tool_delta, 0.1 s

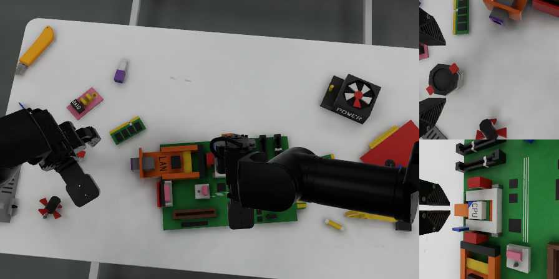R 46 1074 343, -3 86 51, -100 1 -7, 6. L -293 1062 315, -7 98 19, -85 4 -53, 75. Camera 1158, 0 95 31, 100 0 0

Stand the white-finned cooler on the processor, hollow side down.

R500500500500500500499 L484512508498495509501
